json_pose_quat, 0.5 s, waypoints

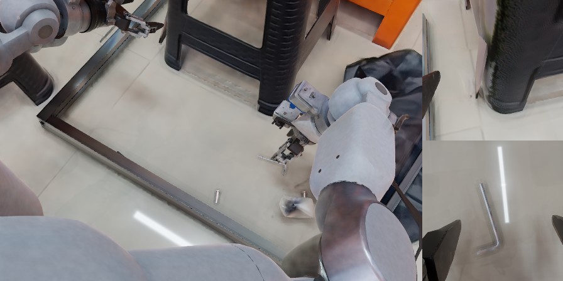R 520 -177 64, -2 34 -94, 100 6 1, 73. L 539 221 224, 80 -10 -59, -13 -99 -1, 101. Camera 83 -309 951, 35 27 -89, 61 -79 0
{"right": {"position": [0.520, -0.177, 0.064], "rotation": [0.125, -0.674, -0.718, -0.122], "gripper": 0.073}, "left": {"position": [0.539, 0.221, 0.224], "rotation": [0.027, 0.888, -0.060, 0.455], "gripper": 0.101}}

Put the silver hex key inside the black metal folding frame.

{"right": {"position": [0.508, -0.186, 0.032], "rotation": [0.133, -0.636, -0.752, -0.113], "gripper": 0.015}}
